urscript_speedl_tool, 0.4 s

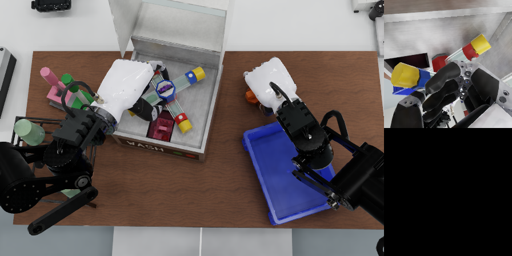R 115 930 328, -34 94 6, -42 -21 88, 36, tips -56 110 186, -63 170 204, -63 120 151, -83 124 141, -103 129 132. L -75 798 292, 70 71 8, 14 -25 96, 37, tips 36 109 188, 38 182 198, 43 127 147, 64 131 139, 85 135 132. Camera 976, -3 96 26, 100 3 0

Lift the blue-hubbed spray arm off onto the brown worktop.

speedl(in_tool([0.000, 0.001, -0.004, 0.01, 0.01, 0.01]), a=5) # right
rq_move(99) # right
set_thumb([-0.001, -0.010, 0.003]) # right
set_index([0.002, 0.015, 0.000]) # right
set_middle([0.000, 0.000, 0.000]) # right
set_ring([0.000, 0.000, 0.000]) # right
set_little([0.000, 0.000, 0.000]) # right
speedl(in_tool([-0.031, 0.008, -0.032, 0.00, 0.00, -0.01]), a=5) # left
rq_move(255) # left
set_thumb([0.000, 0.000, 0.000]) # left
set_index([0.000, 0.000, 0.000]) # left
set_middle([0.000, 0.000, 0.000]) # left
set_ring([0.000, 0.000, 0.000]) # left
set_little([0.000, 0.000, 0.000]) # left
